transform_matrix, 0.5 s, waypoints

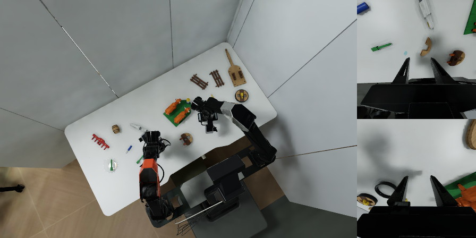R 317 -142 47, -10 3 -99, 37 93 -1, 51. L 304 190 88, 18 -8 -98, 15 -98 11, 48. Camera 119 148 1462, 20 -10 -98, -46 -89 0
right matrix: -0.923 0.371 -0.098 0.317 0.371 0.928 0.025 -0.142 0.100 -0.013 -0.995 0.047; gripper: 0.051
left matrix: 0.973 0.147 0.176 0.304 0.163 -0.983 -0.081 0.190 0.161 0.107 -0.981 0.088; gripper: 0.048

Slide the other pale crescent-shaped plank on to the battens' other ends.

right matrix: -0.784 0.618 -0.055 0.329 0.617 0.786 0.027 -0.202 0.060 -0.013 -0.998 0.047; gripper: 0.070
left matrix: 0.995 -0.088 0.051 0.311 -0.087 -0.996 -0.030 0.159 0.053 0.025 -0.998 0.060; gripper: 0.032
